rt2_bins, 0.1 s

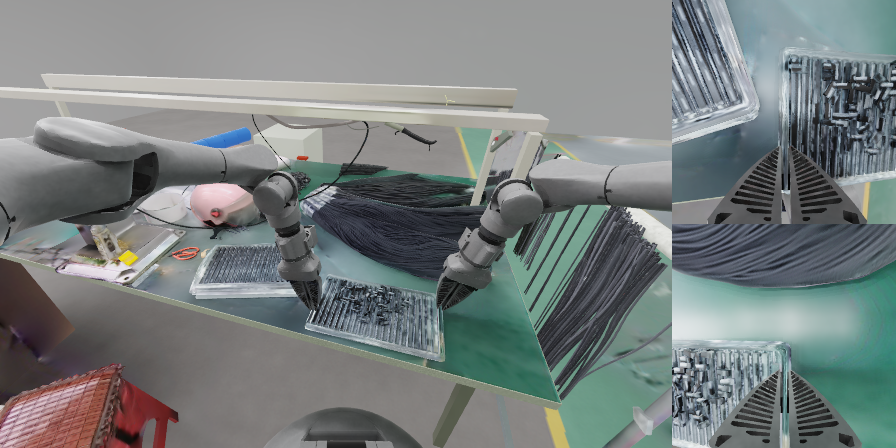R 380 -260 40, 6 21 -98, -26 -94 -22, 7. L 379 86 36, -5 -19 -98, -26 -95 20, 7. Base. Camera -117 23 617, 84 0 -54, 0 -100 0

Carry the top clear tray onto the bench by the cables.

0 127 128 125 128 128 128 255 128 128 126 128 128 128 255 128 128 128
